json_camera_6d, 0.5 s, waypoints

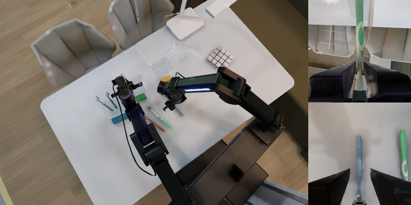R 128 16 994, 13 37 92, -78 62 -14, 36. L -161 -122 933, -28 -76 59, -93 37 4, 11. Camera 1032, 0 -21 -98
{"right": {"position": [0.128, 0.016, 0.994], "rotation": [0.618, 0.696, -0.366, -0.775, 0.615, -0.141], "gripper": 0.036}, "left": {"position": [-0.161, -0.122, 0.933], "rotation": [0.254, 0.538, 0.804, -0.927, 0.374, 0.043], "gripper": 0.011}}

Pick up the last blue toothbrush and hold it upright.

{"right": {"position": [0.131, 0.025, 1.033], "rotation": [0.613, 0.696, -0.374, -0.778, 0.615, -0.132], "gripper": 0.036}, "left": {"position": [-0.157, -0.113, 0.928], "rotation": [0.255, 0.538, 0.804, -0.926, 0.375, 0.042], "gripper": 0.026}}
